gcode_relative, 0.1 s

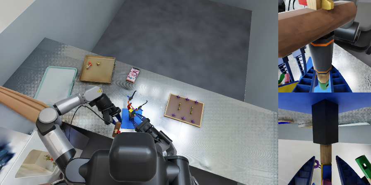R 349 -12 128, 70 66 -26, -68 73 0, 41. L 280 82 195, -50 -48 -72, -39 87 -31, 24. Camera 30 -36 1193, 43 -1 -90, 1 -100 2

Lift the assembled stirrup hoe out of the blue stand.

T1 G91 G1 X2.3 Y2.0 Z-0.8 A0.0 B0.0 C0.0 S39.6
T2 G91 G1 X0.0 Y0.0 Z0.0 A0.0 B0.0 C0.0 S0.0
